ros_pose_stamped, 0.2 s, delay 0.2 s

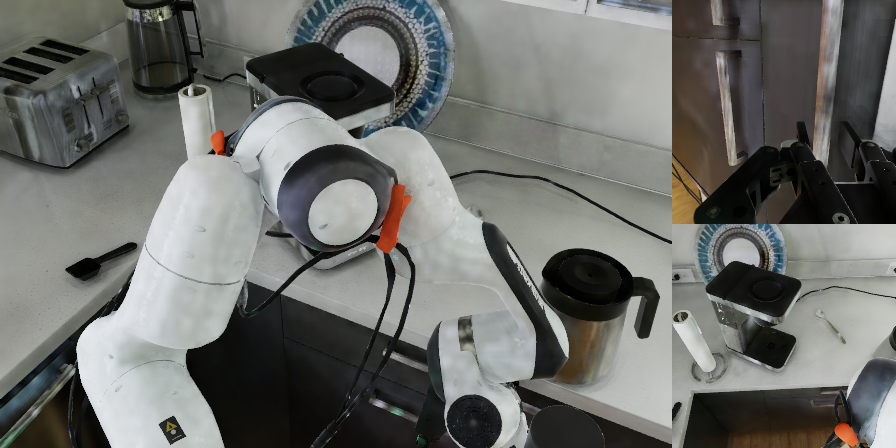R 518 214 -68, 37 61 -71, 37 61 71, 32. Camera 193 -501 909, 4 78 -63, 100 -5 0
pose: {position: {x: 0.5184, y: 0.2140, z: -0.0683}, orientation: {x: 0.248, y: 0.890, z: 0.369, w: 0.103}}
gripper: {position: 0.0318}

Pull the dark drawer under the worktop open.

pose: {position: {x: 0.5182, y: 0.2148, z: -0.0749}, orientation: {x: 0.248, y: 0.890, z: 0.368, w: 0.102}}
gripper: {position: 0.0002}
